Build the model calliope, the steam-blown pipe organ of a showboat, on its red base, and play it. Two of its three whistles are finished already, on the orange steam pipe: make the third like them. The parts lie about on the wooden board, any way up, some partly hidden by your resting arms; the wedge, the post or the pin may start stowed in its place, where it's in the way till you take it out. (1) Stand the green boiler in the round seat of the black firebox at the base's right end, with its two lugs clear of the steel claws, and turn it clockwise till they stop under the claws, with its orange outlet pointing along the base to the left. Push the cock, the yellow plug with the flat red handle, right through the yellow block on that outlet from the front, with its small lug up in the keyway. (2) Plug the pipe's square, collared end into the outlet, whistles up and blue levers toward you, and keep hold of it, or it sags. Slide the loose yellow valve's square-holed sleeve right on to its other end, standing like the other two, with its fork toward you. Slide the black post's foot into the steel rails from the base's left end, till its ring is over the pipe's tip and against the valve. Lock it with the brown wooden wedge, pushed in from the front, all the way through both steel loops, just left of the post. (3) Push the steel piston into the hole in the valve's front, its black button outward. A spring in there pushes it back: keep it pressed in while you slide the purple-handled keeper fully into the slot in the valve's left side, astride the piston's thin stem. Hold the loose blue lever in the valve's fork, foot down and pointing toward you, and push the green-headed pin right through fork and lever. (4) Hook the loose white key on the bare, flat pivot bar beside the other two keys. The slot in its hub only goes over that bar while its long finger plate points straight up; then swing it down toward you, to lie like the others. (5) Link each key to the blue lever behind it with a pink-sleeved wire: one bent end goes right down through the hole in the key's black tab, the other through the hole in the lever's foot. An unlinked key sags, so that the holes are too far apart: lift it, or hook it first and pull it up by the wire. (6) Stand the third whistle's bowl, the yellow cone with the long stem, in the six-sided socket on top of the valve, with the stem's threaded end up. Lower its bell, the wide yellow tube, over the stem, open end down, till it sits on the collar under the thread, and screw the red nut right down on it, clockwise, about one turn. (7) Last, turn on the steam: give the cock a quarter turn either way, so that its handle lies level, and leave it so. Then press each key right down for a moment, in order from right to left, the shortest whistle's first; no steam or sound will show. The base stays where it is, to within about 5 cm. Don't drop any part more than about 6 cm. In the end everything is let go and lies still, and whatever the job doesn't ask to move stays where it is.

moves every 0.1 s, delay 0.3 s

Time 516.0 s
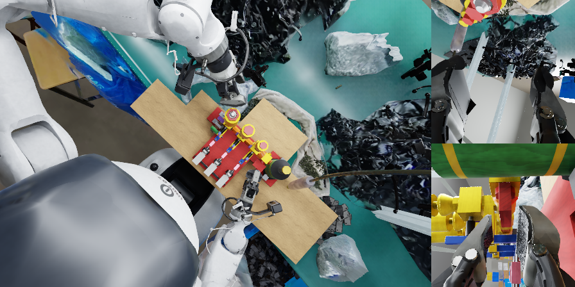C585 R540713244536502593501600498023e481674126 L516645295543584468517527595058e410578315

R499500495
R500501497
hold
hold
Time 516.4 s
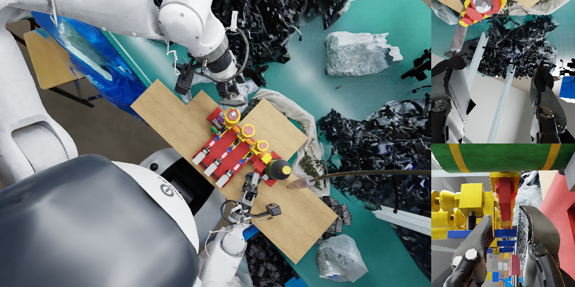C585 R539713242536502593501600498023e480673124 L516645295543584468517527595058e410578315

hold
R498499498499497498477
R495498497499495497477
R492495496498492496488
R489494495497490494500
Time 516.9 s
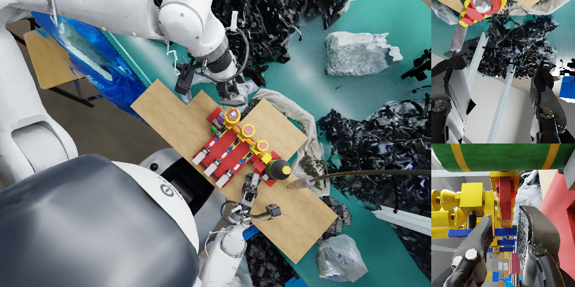C585 R539713241535502594501600498017e481672124 L516645295543584468517527595058e410578315

R488492493495487492500
R485491492494485491500
R486491492494484491500
R486492492494484491500
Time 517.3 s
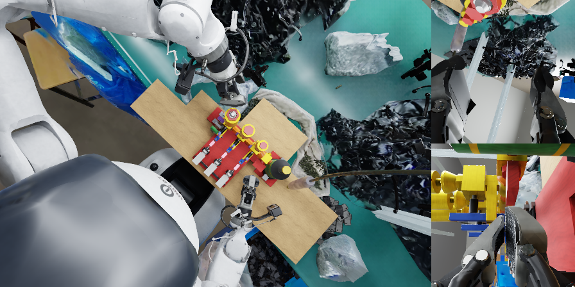C585 R535711239524503597508600495000e485670120 L516645295543584468517527595058e410578315

R489492491494484491500
R489492491493484491500
R490492492493484491500
R490492492493484491500
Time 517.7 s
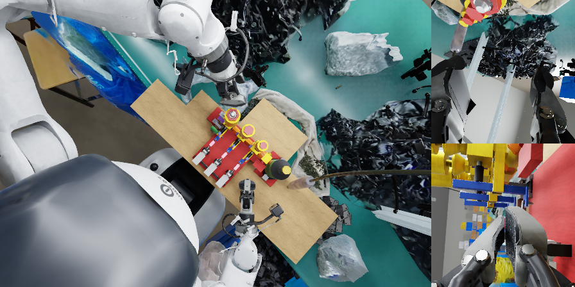C585 R530708236502509600522597490000e494664113 L516645295543584468517527595058e410578315

R492492492493485491500
R492492493493485491500e522487495
R493493493492485491500
R494493493492485491500
